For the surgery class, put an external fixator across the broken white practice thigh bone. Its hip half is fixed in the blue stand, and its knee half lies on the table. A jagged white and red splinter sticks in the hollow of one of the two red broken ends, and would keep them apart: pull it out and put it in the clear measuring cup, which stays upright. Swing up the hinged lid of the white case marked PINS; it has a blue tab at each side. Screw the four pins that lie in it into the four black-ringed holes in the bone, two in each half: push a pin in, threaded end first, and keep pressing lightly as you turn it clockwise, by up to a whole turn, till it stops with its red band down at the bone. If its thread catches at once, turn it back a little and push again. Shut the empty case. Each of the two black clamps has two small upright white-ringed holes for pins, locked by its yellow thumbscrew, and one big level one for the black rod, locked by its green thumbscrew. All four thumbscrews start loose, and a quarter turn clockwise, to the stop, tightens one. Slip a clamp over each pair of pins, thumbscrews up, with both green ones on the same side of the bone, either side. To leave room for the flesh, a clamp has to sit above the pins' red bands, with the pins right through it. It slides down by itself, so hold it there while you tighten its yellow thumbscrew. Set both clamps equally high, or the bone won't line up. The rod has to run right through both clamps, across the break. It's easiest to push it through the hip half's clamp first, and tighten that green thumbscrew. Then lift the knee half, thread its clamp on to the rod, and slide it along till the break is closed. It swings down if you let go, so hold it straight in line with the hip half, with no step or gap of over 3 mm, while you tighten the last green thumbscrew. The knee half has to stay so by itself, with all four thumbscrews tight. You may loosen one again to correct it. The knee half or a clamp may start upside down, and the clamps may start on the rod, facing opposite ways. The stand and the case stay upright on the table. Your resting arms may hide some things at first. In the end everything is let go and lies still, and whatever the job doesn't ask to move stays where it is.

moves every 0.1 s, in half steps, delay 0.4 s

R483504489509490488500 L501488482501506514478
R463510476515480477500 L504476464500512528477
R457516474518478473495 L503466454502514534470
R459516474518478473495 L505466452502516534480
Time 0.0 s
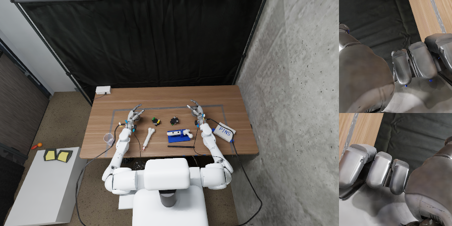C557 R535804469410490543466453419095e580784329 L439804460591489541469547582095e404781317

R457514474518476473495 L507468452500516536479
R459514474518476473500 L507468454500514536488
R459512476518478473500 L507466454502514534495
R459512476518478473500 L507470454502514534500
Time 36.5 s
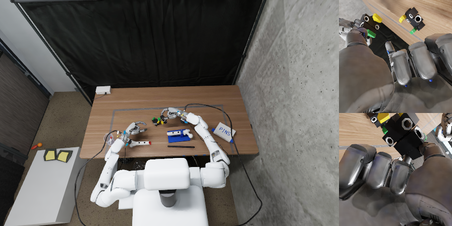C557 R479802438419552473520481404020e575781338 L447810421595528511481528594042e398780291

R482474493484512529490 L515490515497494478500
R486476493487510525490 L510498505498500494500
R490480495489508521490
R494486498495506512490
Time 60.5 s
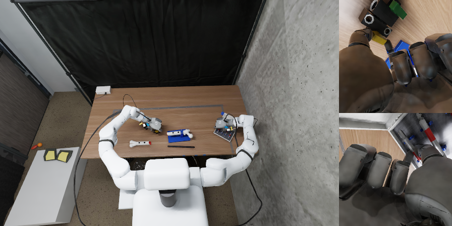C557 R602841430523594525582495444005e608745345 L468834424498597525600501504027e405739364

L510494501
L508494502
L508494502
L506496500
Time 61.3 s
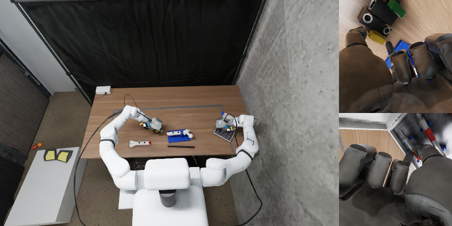C557 R602841430523594525582495444005e608744345 L469835424499597525600500503043e406739364

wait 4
R500476500
R500454500
R500438504
R491434510
R491456510
R491478510
R492492506
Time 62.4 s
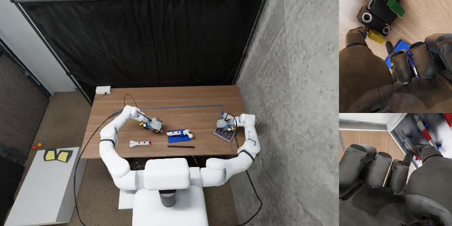C557 R604834429524594524582493443005e610742344 L469835424499597525600500503043e406739364

R492494506
R490494505
R492494504
R494496504
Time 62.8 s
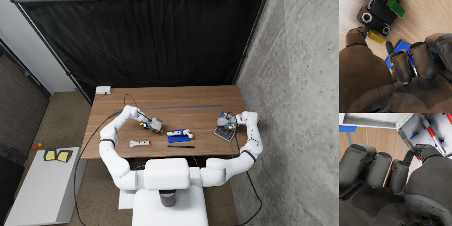C557 R604831430524594524582493443005e611740343 L469835424499597525600500503043e406739364

hold
hold
hold
hold
R472492494504492494500
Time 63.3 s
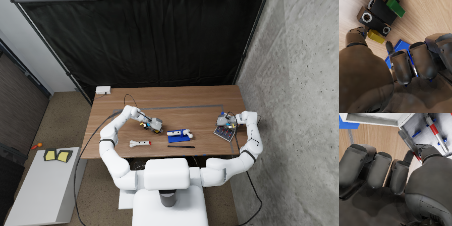C557 R603830430524594525582494444005e612740342 L469835424499597525600500503043e406739364

R444484491507486486500
R427482488509482482500
R427482486509482482500 L500482500
R427482484511482483500 L500462500500498500500
R427482486511482483500 L500450504
R427482484511482483500 L500454502500492500500
R425480486511484483500 L502458500498486500500
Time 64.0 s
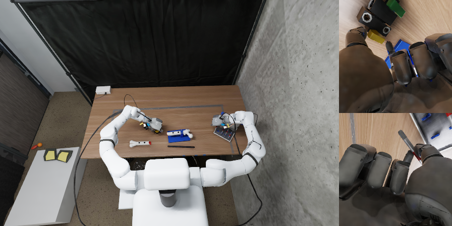C557 R589826429531589534587488452005e614739336 L469833423499597525600500503043e405738364

R425480488511484483500 L500462498496484500500
R425480488515482485500 L502466496496480500500
R419480487517482487500 L502466494496474500500
R425482486515484489500 L502470492496474502500e465492476
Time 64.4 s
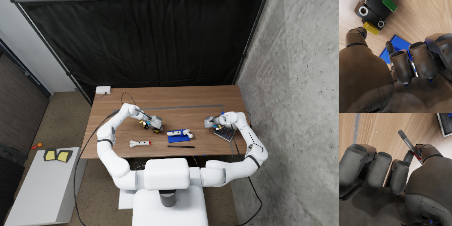C557 R577823427538582543589481459005e616739333 L469825424497597524600500509043e401736362

R425482486515484489500 L500470494496476502494e467488478
R423480488519484489500e488532501 L498472494496476502494
R423482486519484489500e486538501 L498472494496476502500
R423484484517484491500 L502470492496476502500
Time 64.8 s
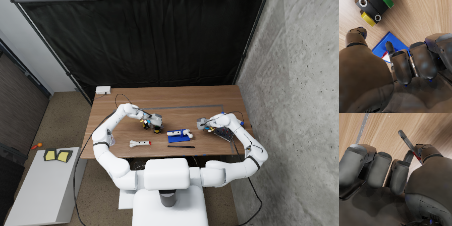C557 R563819425541573555591475466005e615741333 L470818423494598520597501526043e395736358

R423482484517484491500 L504468492494474500500
R425482484517486491500 L504470492496476500500
R423482484518486493500 L502472494496476502495
R421482486522486493500 L504470492494474502495
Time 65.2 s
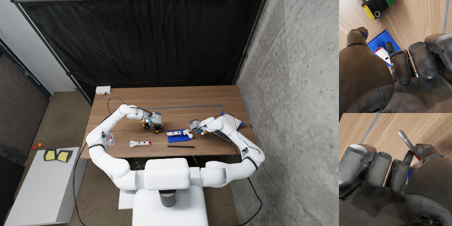C557 R550815424541562568591471472005e613746334 L470811422490598515590503543040e389734353

R421484484520486495500 L504468492496474500500
R417488477518486497500 L504468492496476500500
R419486479520486497500 L505468490496476500500
R421484480520486497500 L506468492496476500500
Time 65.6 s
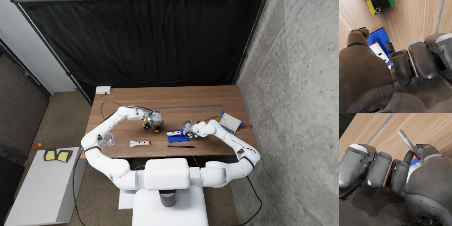C557 R537811423538548579591468475005e609752336 L471805421487599508581506559034e385733349

R421488478520488497500 L506468492496474500495
R419486477522488497500 L506468492494474500495
R419488475520488499500e467528516 L506468492494476500500
R419490475518490501500e467526514 L506466494496476502500
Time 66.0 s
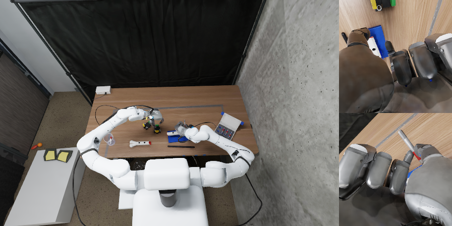C557 R522807421533534588592469477005e604759338 L472799419486599503569508572034e381731345

R421486482520490501500 L506464494496474502500
R419486479520490503500 L508464494496476500500
R419488477520492503500 L506464494496476500495
R419488475518492505500 L506464494496474500495
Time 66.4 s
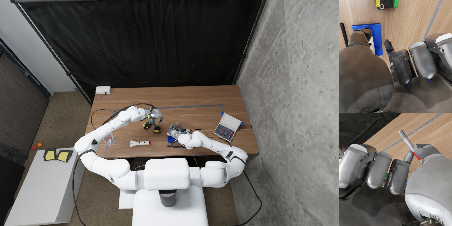C557 R507802419528516595593472478005e596766340 L472792418486599494552512585029e380730343

R425492478516492505500 L508466494498478500500
R453498485510496503500 L508476496498488500500
R463500486508496500500 L506480498498490500500
R464494492510496501500 L504482500498486500500
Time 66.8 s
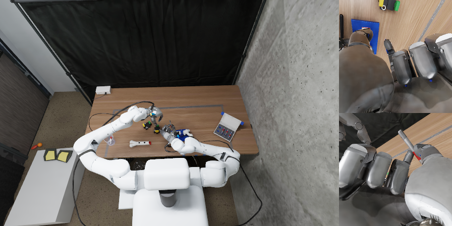C557 R494799417523503597595477478005e589771342 L473786417487599489537515592024e379729343

R464496490510496503500 L506482498500488500500
R470498492508498502500 L506484498500492500500
R476502493 L506488498500494500500
R480500495504498500500 L504490500500494500500
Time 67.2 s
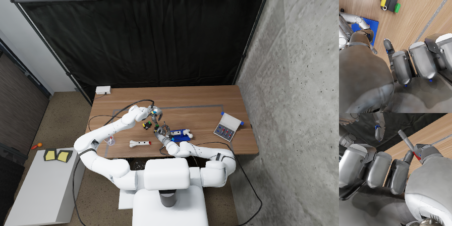C557 R485797415521495598596480479005e584775342 L473782417488598486527517595024e380728345

R484496495506498500500 L504490498500494500500
R484500495 L502490500500494500500
R482500495504498502500 L504492500500496500500
R486496497 L504492500500496500500
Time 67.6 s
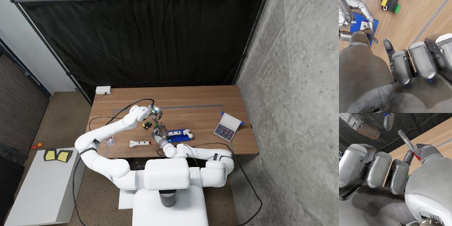C557 R481796414520491598596482479005e580776343 L474780416489598484522518596024e381727346

R492502496 L502494500
R496502496 L502496502
hold
hold
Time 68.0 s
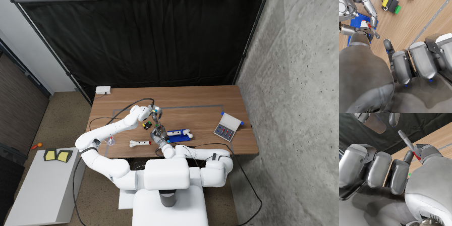C557 R478795414519488597596483479005e579776344 L474779416489598483519519596024e382727347

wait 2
L502512504496500498500
L504522504492500496500
L504528502492502496500
L504524502494502498500
L502518502
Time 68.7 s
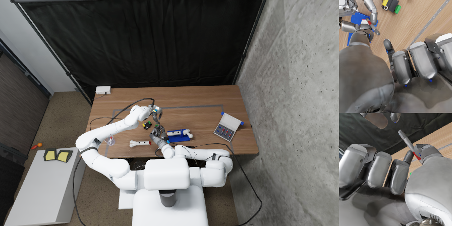C557 R477795414519488598596483479005e579777344 L474779416490598483519519596024e382727347

L502516498
L502516496
L504518494
L504518492
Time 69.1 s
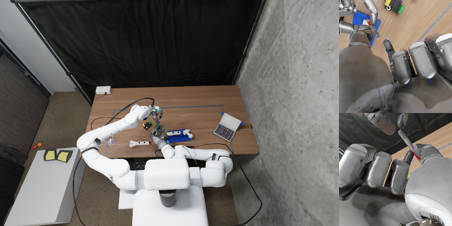C557 R477795413519488598596483479005e579777344 L475783417492597479520522595024e383729347

L502514494498500500477
L502508496498500500477
L502504498
hold
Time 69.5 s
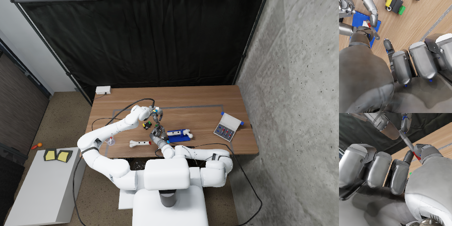C557 R477795413519488598596483479005e579777344 L475785416492597479520522595024e383730348

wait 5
R500498500502500500522
R500498500502500500522
R500500500500500500511
hold
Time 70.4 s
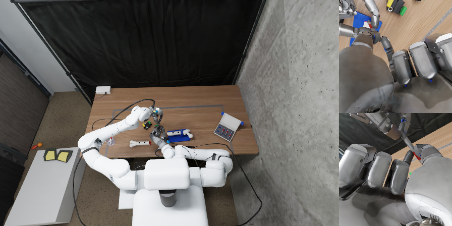C557 R477795413519488598596483479005e579777344 L476786416492597479520523595004e383730348

hold
hold
hold
hold
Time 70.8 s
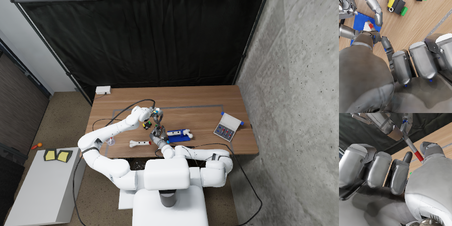C557 R477795413519488598596483480022e578777343 L476787416492597478520523595004e384731348

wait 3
R497498486 L526510501506500502499
R492498471 L554522501512500507499
R488498463 L567530490510504507499
R486502459 L569532486510504509499
R488500459 L569532492512502509499
R486502459 L569532488510504507499
R489502473 L567534490510504509499
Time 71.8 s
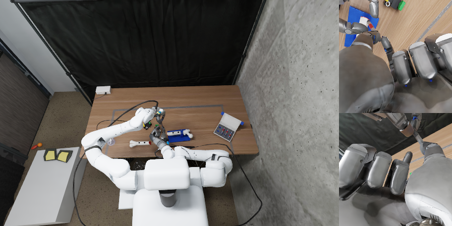C557 R477794410519487597596483479022e577778342 L483789417488598485519517597004e389733353

R495504488 L562532495510502509499
R498502496 L561532491510502509499
R498502496 L534522494506502506499
R498502496 L530520494504502504499e535488522
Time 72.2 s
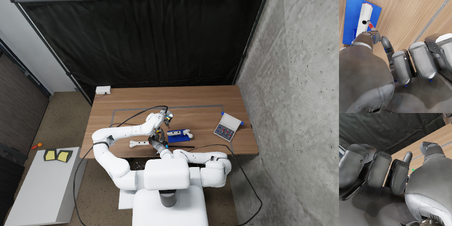C557 R475794404519488597596483479022e575780341 L495794417483598494519509598004e399737360

R498502496 L528516502506500504499e535484522
R498502496 L528514500506502504499
R498502496 L522512499504500504499
L518512499
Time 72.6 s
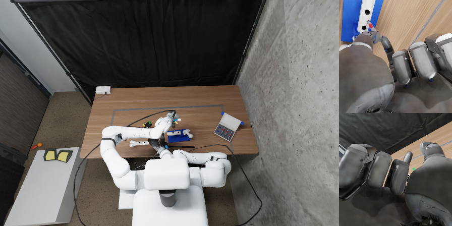C557 R475794404519488597596483479022e575780340 L504798416479598499519505598004e409739366

L516510499504500502499
L514508501
L514510499502502502499e521488511
L514508501504500502499e521488511
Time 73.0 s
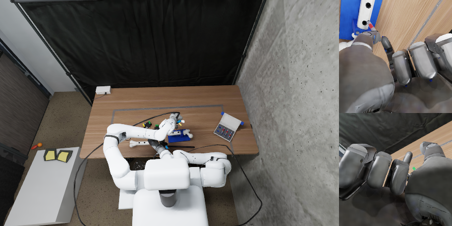C557 R475794404519488597596483479022e575780340 L509800416477597502519502598004e415737369

L510504503
L504504498
hold
hold
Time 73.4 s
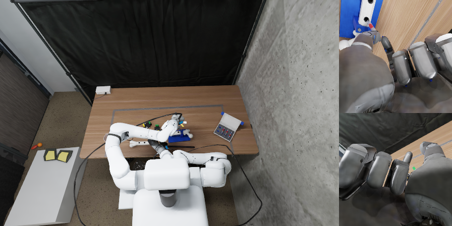C557 R475794404519488597596483479022e575780340 L512801416476597505520500598004e419737370

hold
L500508500
L500512500
L500512500
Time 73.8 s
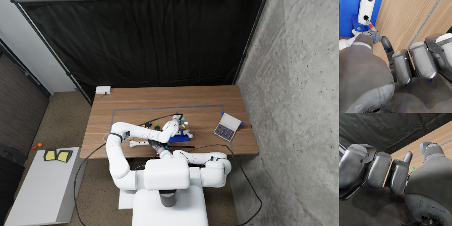C557 R475794404519488597596483479022e575780340 L513802416476597506519499598004e420737371

L502512500
L502514500
L502512500
L500514500
L502514500
L500512498
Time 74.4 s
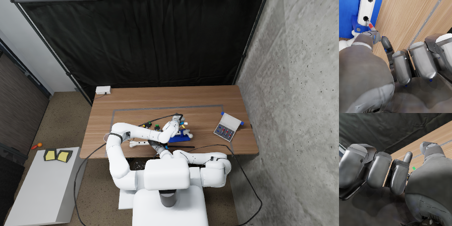C557 R475794404519488597596483479022e575780340 L513804417476597506519499598004e420738370

L500510498
L502510498
L500512498
L500512496
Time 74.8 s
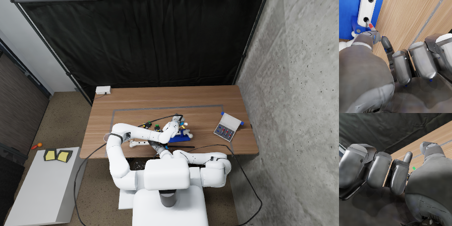C557 R475794404519488597596483479022e575780340 L513806417476597505519499598004e420739370

L502508496
L504506498
L504506502
L502506504
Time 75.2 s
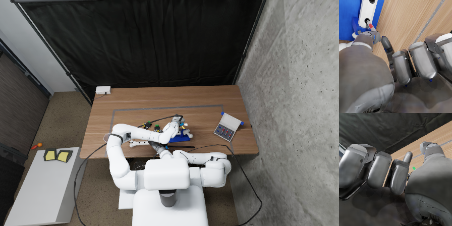C557 R475794404519488597596483479022e575780340 L513807417476597506519499598004e420740370

L500506504
L498504502
L496504500
L496504498
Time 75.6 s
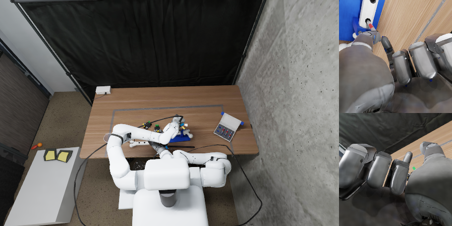C557 R475794404519488597596483479022e575780340 L513808417475597506519499598004e421740370

L498504498
L498506496
L500508498e498514494
L500510498
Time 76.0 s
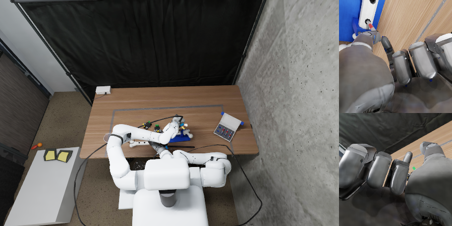C557 R475794404519488597596483479022e575780340 L513809417476597506520499598004e420741369

L500514500
L500516500
L500516498
Re500500500 L500510498e500500500
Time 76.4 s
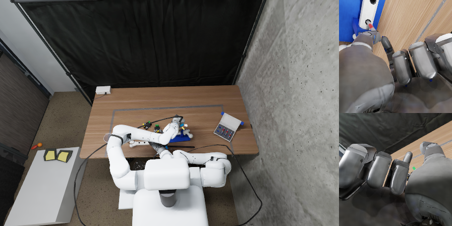C557 R475794404519488597596483479022e575780340 L513810417476597506520499598004e420742369

L500510498
Re500500500 L500508498e502492504
Re500500500 L500506498e502486506
L500508498
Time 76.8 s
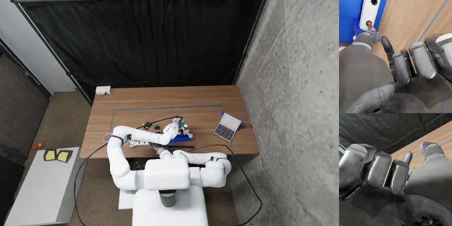C557 R475794404519488597596483479022e575780340 L513812417476597506519499598004e421743369

Re500500500 L500508498e500492504
Re500500500 L498508498e502488506
L500500500
hold
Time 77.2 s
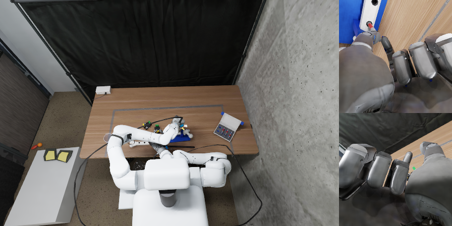C557 R475794404519488597596483479022e575780340 L513812417476597506519499598004e421742369

hold
hold
hold
R525508485496502502500 L500502498500508500499
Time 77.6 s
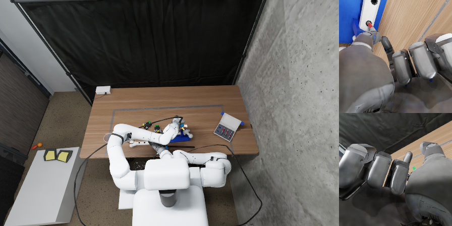C557 R475794404519488597596483479022e575780340 L513812417476597506519499598004e421740370

R550516471492504504500 L500502498500518500499
R566524464490504505500 L498502498500522500499
R545518476492502504500 L498502498500516500499
R545518476492504504495 L498502498500516500499
R554518471492504506495 L498504498498520500499
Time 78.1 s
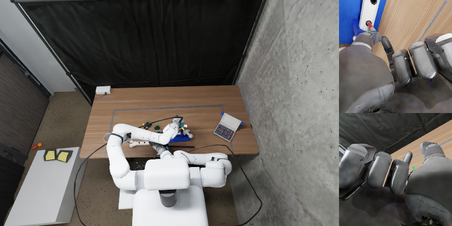C557 R479795401520491598596484479022e579780338 L513812417476597507525499597004e419739370

R566524464490504505500 L496504496498522500499
R548520473492502502500 L496504496500514500499
R547518475490504503500 L496504496500516500499
R557518475488504507500 L496504496498522502499
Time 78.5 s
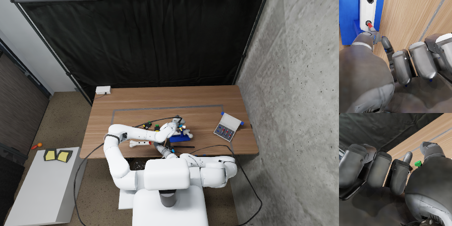C557 R489799395523497597597487477019e589777332 L513812417477597511538499593004e414738368

R572520474486506507500 L496504496498524502499
R549514483492504502500 L496504496498514502499
R548506495490506505500 L496504496498516500499
R562504501481508511500 L496504496498522500499
